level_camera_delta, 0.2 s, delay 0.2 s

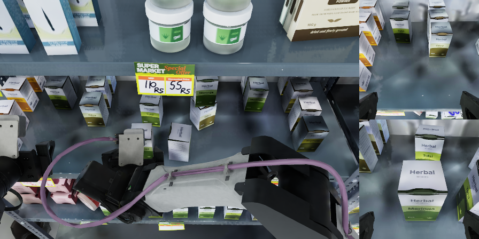R -105 572 367, -2 41 91, 100 -2 3, 86. L -321 492 330, 1 47 88, 100 0 -1, 77. Camera 672, 0 77 63, 100 0 0

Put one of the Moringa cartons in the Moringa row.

R497525553498500500501 L500500500500500500501
